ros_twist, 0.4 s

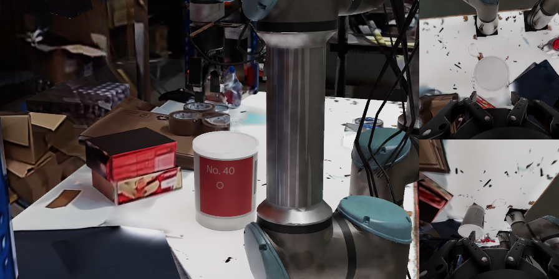R 251 -406 297, -9 64 -76, -99 -13 0, 87. L 388 -198 294, 0 0 -100, 11 99 0, 88. Camera 6 1125 670, 26 -91 -33, -96 -27 0

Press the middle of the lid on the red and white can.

finished: true
